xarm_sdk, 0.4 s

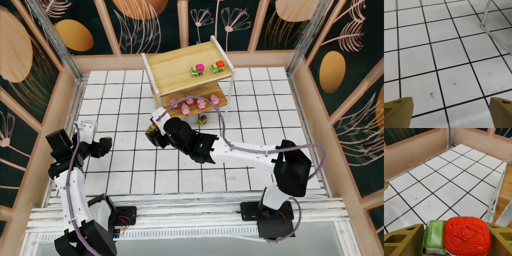R 263 111 238, 64 65 -40, 71 -70 -1, 49. L 262 334 173, 79 -22 -58, -26 -96 2, 67. Camera -178 -9 967, 51 -2 -86, -3 -100 0
right.set_servo_cartesian([263.0, 110.8, 238.2, -179.0, -66.5, 44.3])
right.set_gripper_position(447)
left.set_servo_cartesian([262.1, 333.9, 173.1, 178.2, -54.7, -13.7])
left.set_gripper_position(615)

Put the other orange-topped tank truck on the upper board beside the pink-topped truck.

right.set_servo_cartesian([288.2, 27.7, 340.2, -180.5, -64.7, 21.2])
right.set_gripper_position(387)
left.set_servo_cartesian([262.0, 333.8, 173.4, 178.1, -54.7, -13.6])
left.set_gripper_position(619)
